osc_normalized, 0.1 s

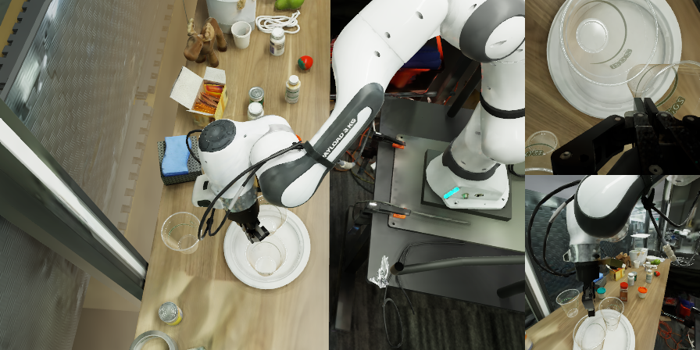R 495 338 133, -20 17 -97, -77 58 26, 2. Camera 406 638 1105, 9 -42 -90, -98 -22 0

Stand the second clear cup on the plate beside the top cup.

[-0.003, 0.003, 0.003, 0.000, 0.000, 0.000, 0.96]
